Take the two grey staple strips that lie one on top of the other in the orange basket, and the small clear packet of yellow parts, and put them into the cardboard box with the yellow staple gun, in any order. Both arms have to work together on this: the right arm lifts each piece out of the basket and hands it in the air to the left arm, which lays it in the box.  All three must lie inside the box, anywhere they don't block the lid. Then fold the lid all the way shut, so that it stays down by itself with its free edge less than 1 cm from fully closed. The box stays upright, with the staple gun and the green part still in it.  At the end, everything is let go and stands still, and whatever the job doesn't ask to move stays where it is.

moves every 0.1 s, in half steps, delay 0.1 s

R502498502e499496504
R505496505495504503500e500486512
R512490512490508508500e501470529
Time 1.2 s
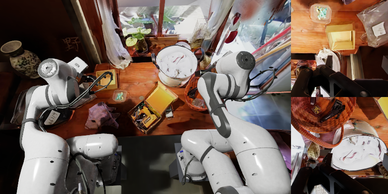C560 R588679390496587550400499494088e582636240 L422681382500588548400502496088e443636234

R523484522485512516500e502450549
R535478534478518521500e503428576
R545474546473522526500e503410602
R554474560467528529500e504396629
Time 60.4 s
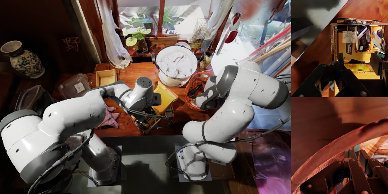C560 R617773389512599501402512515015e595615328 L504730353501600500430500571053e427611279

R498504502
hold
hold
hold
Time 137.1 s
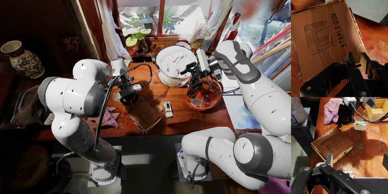C560 R554685384425565496495500600088e594616270 L480743373523584451410499457029e445611315

L434380515502496500540
L443392514502496500540
L449402511502496500540
L464428508502496500533
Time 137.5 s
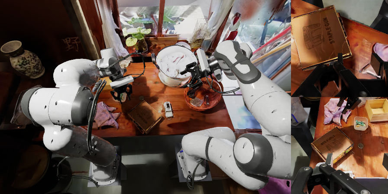C560 R554685384425565496495500600088e594616270 L469726375523584452410500456064e439609306

L477448506502498500524
L491472505500498500515
L500488502500498500507
L504496501
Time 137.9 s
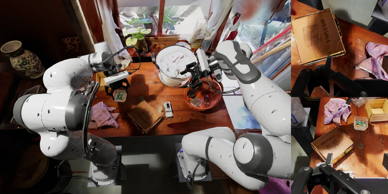C560 R554685384425565496495500600088e594616270 L466720376523585452410500456088e436609302

L504498501
L504500501
L506500501
L506500501
L506500501
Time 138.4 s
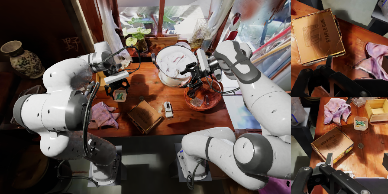C560 R554685384425565496495500600088e594616270 L466720376523585452411500455088e436609302

L506500501
L504500501
L504500501
hold
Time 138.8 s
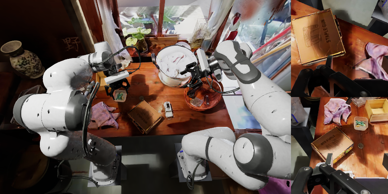C560 R554685384425565496495500600088e594616270 L466720376523585452411499455088e436609302

hold
hold
hold
hold
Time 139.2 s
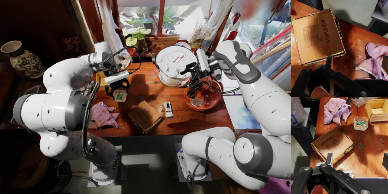C560 R554685384425565496495500600088e594616270 L466720376523585452411499455088e436609302

hold
hold
hold
hold
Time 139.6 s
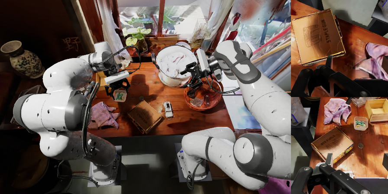C560 R554685384425565496495500600088e594616270 L466720376523585452411500455088e436609302

hold
hold
hold
hold
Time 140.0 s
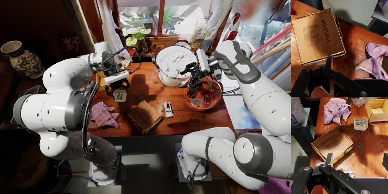C560 R554685384425565496495500600088e594616270 L466720376523585452411500455088e436609302

done
